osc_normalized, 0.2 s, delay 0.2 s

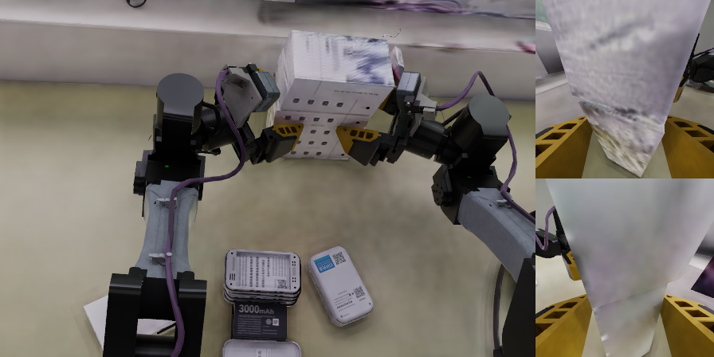R 637 -96 107, 43 90 -2, 90 -43 4, 74. L 640 7 108, 36 -93 -5, -93 -36 -1, 73. Camera 152 199 847, 44 -19 -88, -9 -98 16

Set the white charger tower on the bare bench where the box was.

[-0.014, -0.019, -0.001, 0.008, 0.003, 0.022, 0.12, 0.001, 0.006, 0.092, -0.039, 0.054, -0.008, 0.17]
